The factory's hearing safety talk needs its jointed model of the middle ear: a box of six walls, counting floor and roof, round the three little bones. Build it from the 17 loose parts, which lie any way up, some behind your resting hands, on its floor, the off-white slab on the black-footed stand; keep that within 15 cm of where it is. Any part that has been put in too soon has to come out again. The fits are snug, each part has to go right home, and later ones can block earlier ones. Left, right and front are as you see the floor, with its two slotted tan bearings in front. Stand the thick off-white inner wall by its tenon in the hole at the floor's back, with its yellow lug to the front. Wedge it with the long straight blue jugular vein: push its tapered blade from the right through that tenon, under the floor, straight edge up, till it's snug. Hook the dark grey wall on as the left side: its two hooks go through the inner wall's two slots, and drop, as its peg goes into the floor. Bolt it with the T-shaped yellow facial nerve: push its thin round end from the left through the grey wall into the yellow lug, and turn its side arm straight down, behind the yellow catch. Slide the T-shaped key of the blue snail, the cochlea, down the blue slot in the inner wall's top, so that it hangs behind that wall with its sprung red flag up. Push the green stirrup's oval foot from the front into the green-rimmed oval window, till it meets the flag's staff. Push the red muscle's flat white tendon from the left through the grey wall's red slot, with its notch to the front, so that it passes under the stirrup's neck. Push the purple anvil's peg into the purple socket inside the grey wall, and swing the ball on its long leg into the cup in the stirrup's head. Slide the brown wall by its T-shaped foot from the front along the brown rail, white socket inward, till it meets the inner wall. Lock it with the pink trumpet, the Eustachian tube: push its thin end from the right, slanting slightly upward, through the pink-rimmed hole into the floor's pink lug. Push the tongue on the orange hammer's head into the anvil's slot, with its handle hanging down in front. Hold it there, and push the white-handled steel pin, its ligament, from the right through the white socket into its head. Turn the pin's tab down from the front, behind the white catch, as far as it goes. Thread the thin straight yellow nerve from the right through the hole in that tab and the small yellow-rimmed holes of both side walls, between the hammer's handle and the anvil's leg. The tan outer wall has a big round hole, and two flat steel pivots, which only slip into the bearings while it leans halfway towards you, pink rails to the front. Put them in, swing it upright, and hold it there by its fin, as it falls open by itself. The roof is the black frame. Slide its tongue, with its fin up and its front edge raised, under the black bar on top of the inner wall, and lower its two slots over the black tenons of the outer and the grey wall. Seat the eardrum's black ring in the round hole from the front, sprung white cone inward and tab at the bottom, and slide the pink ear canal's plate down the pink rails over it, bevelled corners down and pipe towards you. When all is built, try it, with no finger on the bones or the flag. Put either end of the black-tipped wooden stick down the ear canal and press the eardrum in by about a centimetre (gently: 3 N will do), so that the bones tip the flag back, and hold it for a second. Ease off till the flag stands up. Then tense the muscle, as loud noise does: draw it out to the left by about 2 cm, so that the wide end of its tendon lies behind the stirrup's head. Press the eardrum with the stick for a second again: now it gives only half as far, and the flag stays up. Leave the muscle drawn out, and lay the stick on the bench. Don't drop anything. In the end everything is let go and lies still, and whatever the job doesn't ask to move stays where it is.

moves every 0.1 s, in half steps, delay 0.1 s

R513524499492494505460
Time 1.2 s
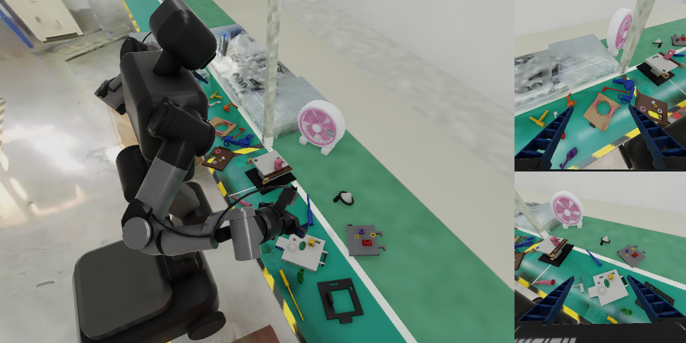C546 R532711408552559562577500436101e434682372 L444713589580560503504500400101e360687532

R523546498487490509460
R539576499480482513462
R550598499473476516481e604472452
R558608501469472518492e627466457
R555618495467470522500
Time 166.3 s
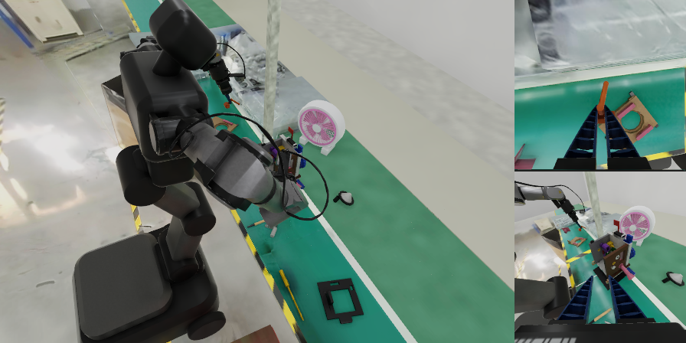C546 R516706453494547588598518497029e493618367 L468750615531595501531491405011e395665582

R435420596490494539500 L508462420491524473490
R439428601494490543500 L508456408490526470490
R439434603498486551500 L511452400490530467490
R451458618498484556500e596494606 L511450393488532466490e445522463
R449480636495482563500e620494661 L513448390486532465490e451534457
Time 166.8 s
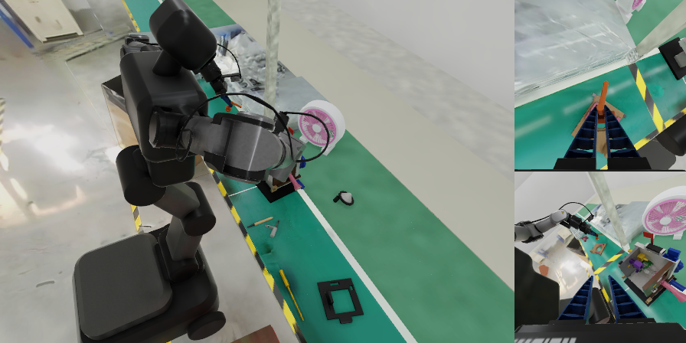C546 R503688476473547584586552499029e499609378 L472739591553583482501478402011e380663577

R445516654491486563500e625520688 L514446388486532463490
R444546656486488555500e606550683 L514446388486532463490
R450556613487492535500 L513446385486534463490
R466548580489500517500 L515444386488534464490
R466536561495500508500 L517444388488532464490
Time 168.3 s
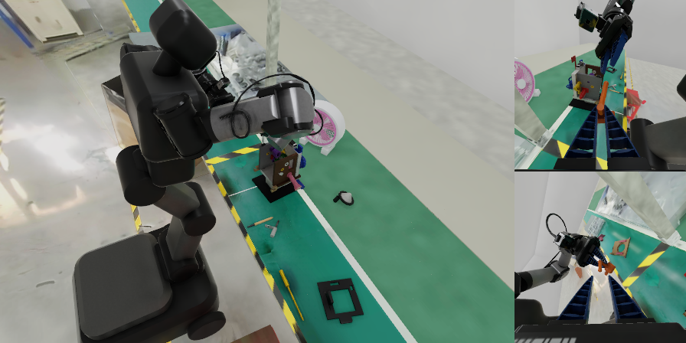C546 R489698515450538577558582497029e523620420 L480709529562525425427484434011e377687559

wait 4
R491506511
R481512523
R475514529
R476516530
R480516532
R480516532
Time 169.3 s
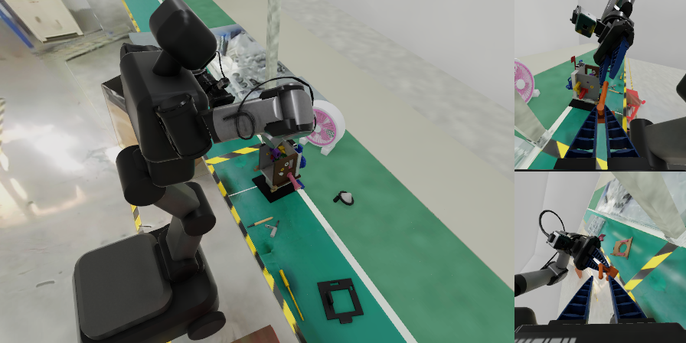C546 R484701522450538577558582497029e524624424 L480709529562525425427484434011e377687559

R480516532
R480516532e504538512
R490508520498500499472e503526502
R498500506500500500472
R503498502500500500485
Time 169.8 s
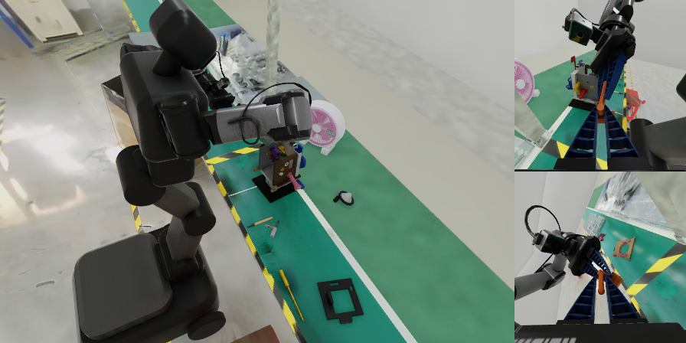C546 R479704528449539577558581497013e525630428 L480709529562525425427484434011e377687559

R504500500500500500491
R504500500500500500491
R504498500500500500491
R504498500
R504500500
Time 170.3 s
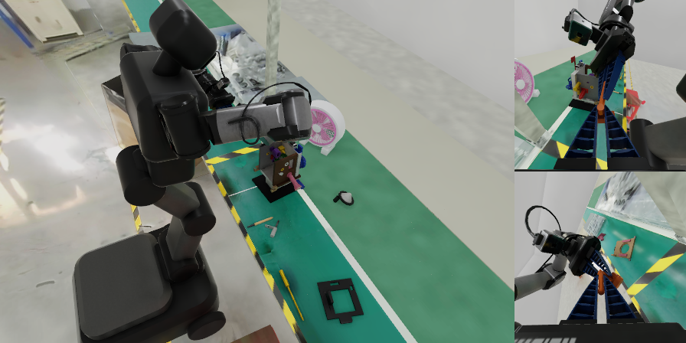C546 R479704528449539577557582497010e525630428 L480709529562525425427484434011e377687559

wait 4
L500500500500500500515
L500500500500500500515
L500500500500500500512
hold
hold
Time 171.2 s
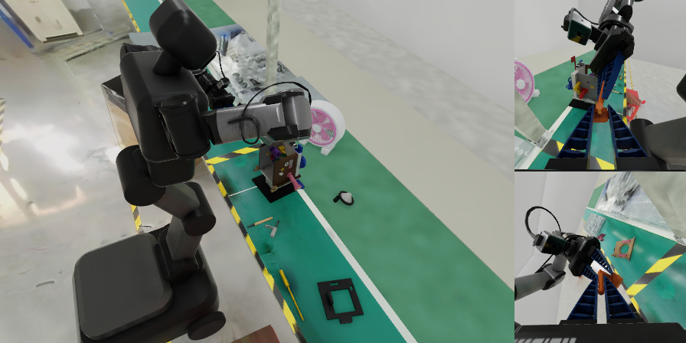C546 R480704528449539577558582497010e525630428 L480709529562525425427484434024e377687559

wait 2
L485494519
L469488537
R516500486501506503491 L469480563508498495500
R534498472500512507491 L475476574516500489500e481460526
R548500457500516512491 L504470571530500474519e497466531
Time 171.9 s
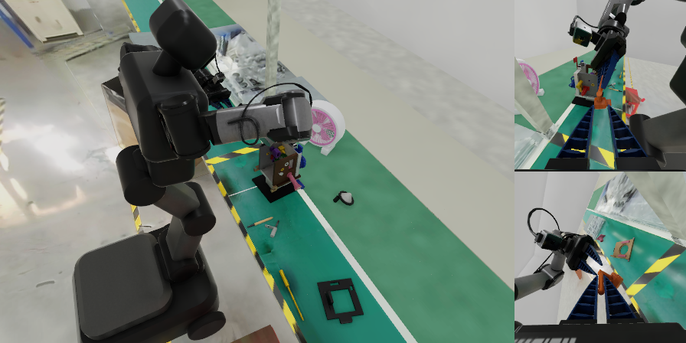C546 R482704526451538578557582496010e525630425 L475706537562525425425488434024e375684560

R553498451500518514491 L530468561541502465519
R560494443499520516491e496506424 L559456530539502456511
R564488436500520519491e491502421 L577446509534504450500
R567478439502522520491 L580438463519506451500
R571474441502522520491 L578434433509508456500e549540491
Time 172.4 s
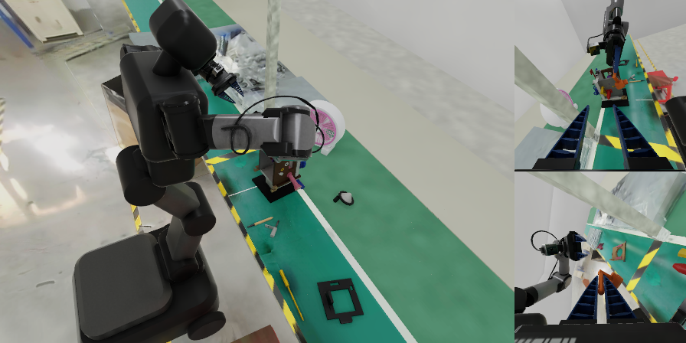C546 R497701513459531586543590488010e524630409 L486696545569524432428535439043e380684564

R577460454501526524491 L555450421520514461500e539528494
R582446467499530528491 L535466425538516463500
R568438493500536533491 L529484431536512469500
R551436516501540536491 L529496436529510476500
R522444521502534534491 L533504445515506488500
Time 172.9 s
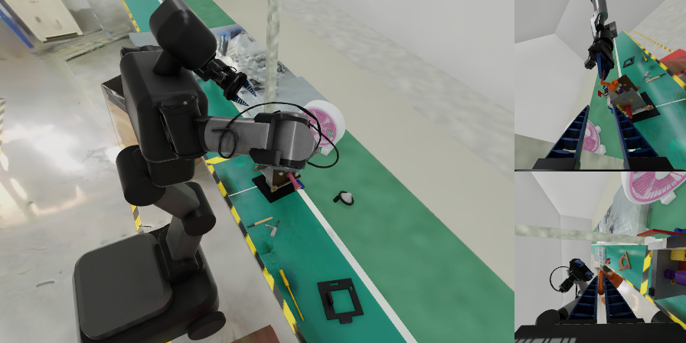C546 R515689505478523595512597480010e519625396 L498688527568519429439569460043e389690563

R505452518503526528491 L537506453505502496500
R497476508502512515491 L524504473
R496492502 L507498488
hold
hold
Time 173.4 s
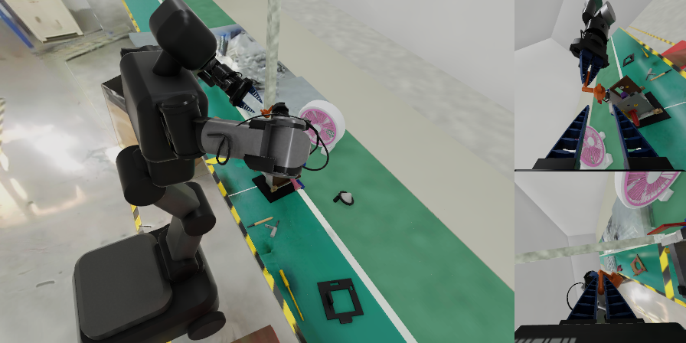C546 R517682508489519598493598480010e517624391 L504689520568520429441573465043e394692563

hold
L515502488
L529508476497498498500
L535510468
L533510467
L533508467
L533508467
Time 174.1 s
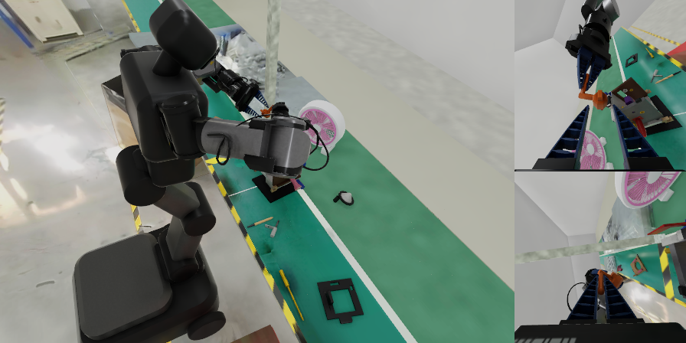C546 R517682508489519598493598480010e517624391 L511691513568519430442573463043e399695561

L520504480500502500460
L506500494500502500460
L499500502500500500471
L499502502499500502473
L499502502499500502474
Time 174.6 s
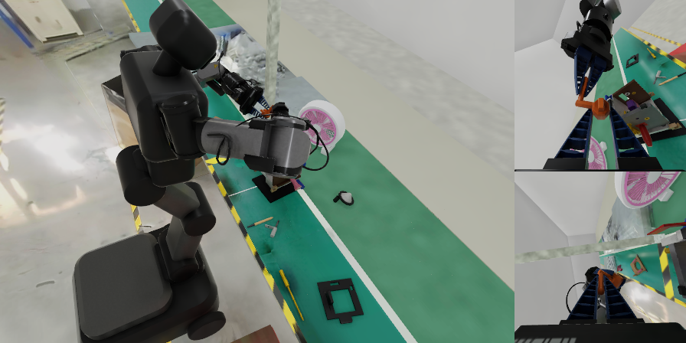C546 R517682508489519598493598480010e517624391 L514692510568518429442573463027e403696560

L499502502500500500474
L499500502
hold
hold
hold
R500500500500500500515
R500500500500500500515
R500500500500500500512
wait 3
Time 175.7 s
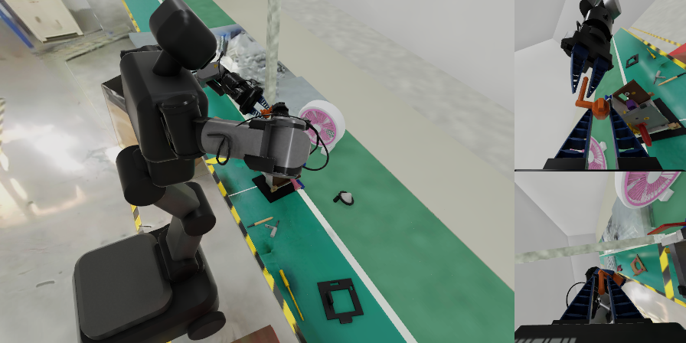C546 R517682508489519598493598480023e516624390 L514692510568518429442573463027e403696560

hold
R503496473
R505490447
R512488425
R512486418499502497500
R514514414499496476500
R511538415498490454500
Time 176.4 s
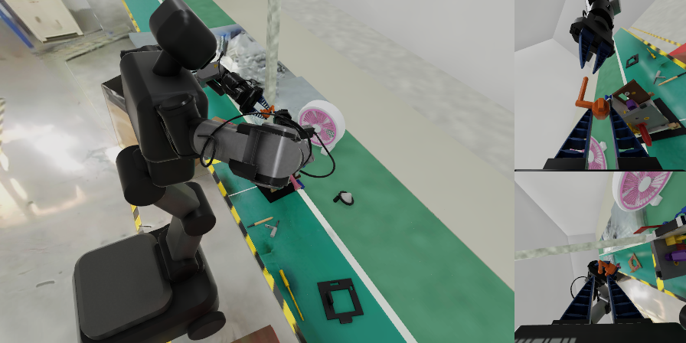C546 R518680493488519597498598480023e509621380 L514692510568518429442573463027e404696561

R516560415499488442500 L507506481512510496490
R514568414500488436500 L514512464525522490490
R512576413499488435500 L517522451542532486490
R512576413499486435500 L519530451553536484490
R511576412499486435500 L516526456556538479490
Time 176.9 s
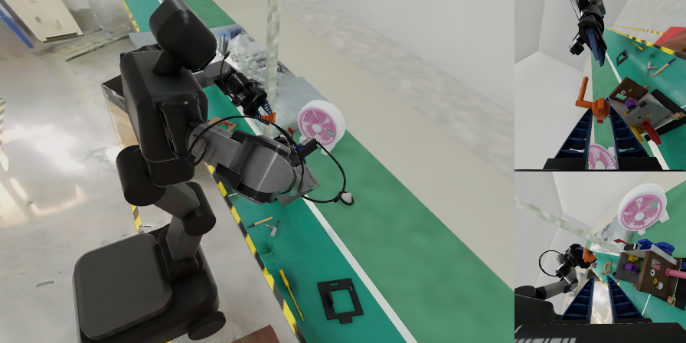C546 R521694472488525596554583485023e504624373 L517695503558530424444582490027e413693564

R511576412497486437500 L510524461555536476490
R508576413497488437500 L506520468554534470490
R508576413497486437500 L503516469552534467490
R507576414497486437500 L501512472550536463490
R509576415497486437500 L500510474546536461490
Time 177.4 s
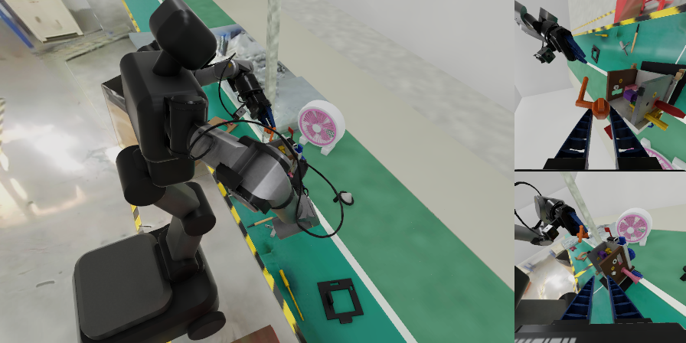C546 R524711451493531595594534496023e504629372 L519700495546554429473584547027e429686568

R504564427497488448500 L501508477545536460490
R502554440497492460500 L499506476543538461490
R500530469498496480500 L500506478542540463490
R496514488 L501506479540542464490
L505506482536542469490
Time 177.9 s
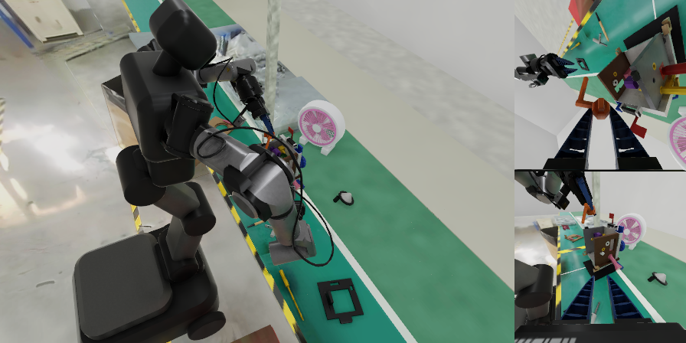C546 R526723437497534594600498504023e505636372 L519702490544564437523560577027e437681569

L508506484534540472490
L512508484532540475490
L513512482532542480490
L517516485532540487490
L521516485533538490490
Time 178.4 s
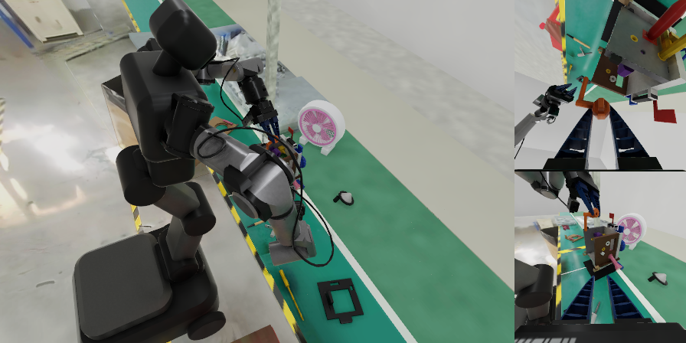C546 R525723437497534594600498504023e506636372 L522704486537573442563526573027e447674567

L526520486534536491490
L527524487533534493490
L525536490530528493490
L523544493528522494490e539464475
L512554496515512498490e519480488
